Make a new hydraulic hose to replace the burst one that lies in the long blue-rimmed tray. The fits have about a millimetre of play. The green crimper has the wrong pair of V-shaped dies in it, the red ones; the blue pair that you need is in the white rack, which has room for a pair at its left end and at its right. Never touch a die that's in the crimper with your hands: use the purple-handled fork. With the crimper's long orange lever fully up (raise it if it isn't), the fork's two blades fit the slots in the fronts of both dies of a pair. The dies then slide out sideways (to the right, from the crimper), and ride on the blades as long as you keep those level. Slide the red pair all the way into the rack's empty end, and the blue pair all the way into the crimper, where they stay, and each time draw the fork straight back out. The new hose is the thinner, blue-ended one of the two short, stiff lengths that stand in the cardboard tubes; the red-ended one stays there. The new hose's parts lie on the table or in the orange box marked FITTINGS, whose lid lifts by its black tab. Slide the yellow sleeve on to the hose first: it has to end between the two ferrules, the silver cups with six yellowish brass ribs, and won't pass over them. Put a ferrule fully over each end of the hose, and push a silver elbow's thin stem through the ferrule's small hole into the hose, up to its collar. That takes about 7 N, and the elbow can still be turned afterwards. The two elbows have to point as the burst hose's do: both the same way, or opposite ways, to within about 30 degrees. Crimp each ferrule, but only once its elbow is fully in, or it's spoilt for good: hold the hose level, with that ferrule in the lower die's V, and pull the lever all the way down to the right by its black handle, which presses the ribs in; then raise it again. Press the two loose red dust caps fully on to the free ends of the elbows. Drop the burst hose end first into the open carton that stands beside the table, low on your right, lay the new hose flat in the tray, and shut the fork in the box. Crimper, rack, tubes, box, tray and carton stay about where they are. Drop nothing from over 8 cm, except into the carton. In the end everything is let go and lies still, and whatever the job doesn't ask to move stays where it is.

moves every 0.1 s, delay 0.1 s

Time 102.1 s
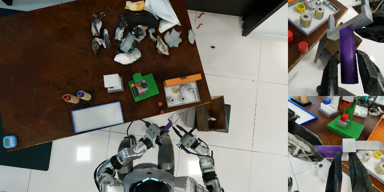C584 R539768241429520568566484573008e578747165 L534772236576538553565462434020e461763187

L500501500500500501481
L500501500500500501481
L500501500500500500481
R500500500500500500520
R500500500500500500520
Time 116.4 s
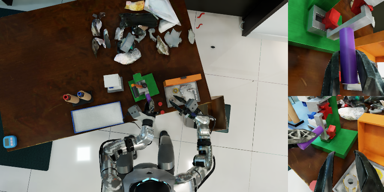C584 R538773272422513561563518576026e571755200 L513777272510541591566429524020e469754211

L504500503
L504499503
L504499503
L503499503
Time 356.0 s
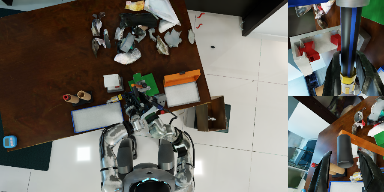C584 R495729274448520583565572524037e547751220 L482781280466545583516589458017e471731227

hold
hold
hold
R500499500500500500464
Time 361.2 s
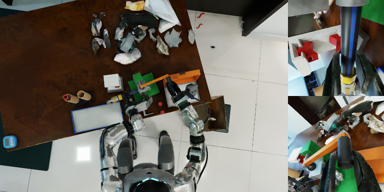C584 R533754290452517586575558530020e565755207 L482781280466546582517589458017e471732227

R501518496495500498490
R501517496495499499490
R501518496495499499490
R501518496495500498490
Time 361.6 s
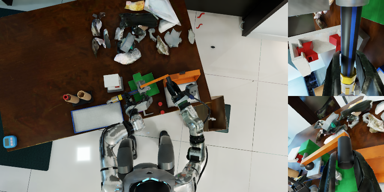C584 R533756290452517586575558530020e565756207 L482781280466546582517589458017e471732227

R501517496496500498490
R500517496496500498490
R500517496495500499490
R500517496495500499490
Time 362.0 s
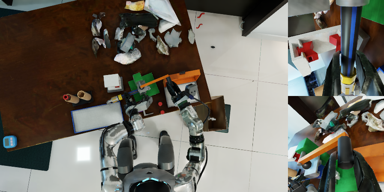C584 R534758290453517586576557530020e565756207 L482781280466545582517589458017e471732227

R500517496495499499490
R500516496496499499490
R500515496496500499490
R500513496496500499490
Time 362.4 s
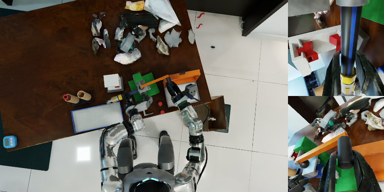C584 R534759290453518586576558530020e564756207 L482781280466545582517589458017e471732227

R500512496496500499490
R500511496496499499490
R500511496496499499490
R500511496496499499490
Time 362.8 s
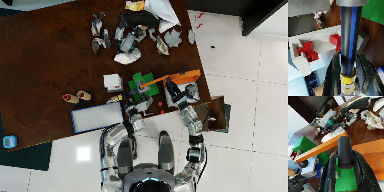C584 R534760290453518586576558530020e564756206 L482781280466545582516589458017e471732227

R500510496496500499490
R500510496496500499490
R500509496496500499490
R499509496496499499490
R499509496496499499490
R499509496496499499490
R500509496496499499490
R500509496497499499490
R500509496497499499490
R500509497496500499490
R499503497496499499490
R499497497496498500490
R498492497496498500490
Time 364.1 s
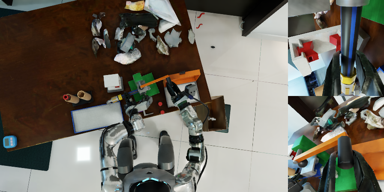C584 R534760290452520586577557529020e565756207 L482781280466545582516589458017e471732227

R497487498497498501490
R498485498497498501490
R497484498498498502490
R497482499498498502490
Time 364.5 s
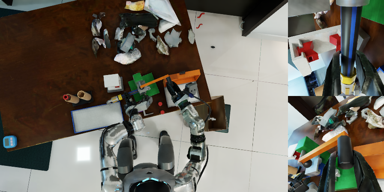C584 R533756290451523584576558529020e565754209 L482781280466545582516589458017e471732227

R495482498
R494481497499499502490
R493481497
R492481496500499503490
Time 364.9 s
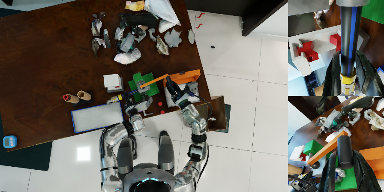C584 R532750289451523584576559528020e565753211 L482781280466545582517589458017e471732227

R491481496500499503490
R491481496500499504490
R491481496499499503490
R489482495499499503490
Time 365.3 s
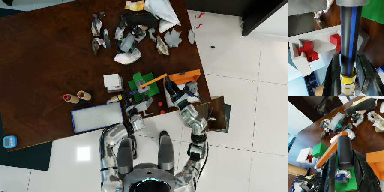C584 R530745289450523584575560528020e564752212 L482781280466545582516589458017e471732227

R488483495500499503490
R487485494500499503490
R487485494499499503490
R486486494499498503490
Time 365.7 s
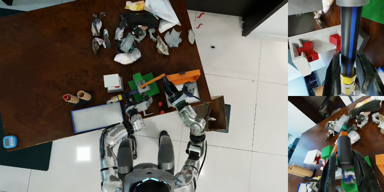C584 R527740287450522584574562527020e563751214 L482781280466545582516589458017e471732227

R486487494499498503490
R486487494499498503490
R485488493499498502490
R484490492499499502490
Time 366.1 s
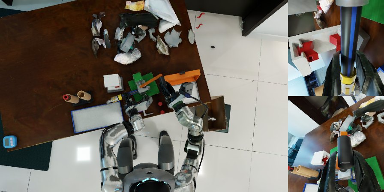C584 R523735286449522583572564527020e560751216 L482781280466545582516589458017e471732227

R484491492
R484492492499499502490
R484493493
R484493493498499502490e483502505
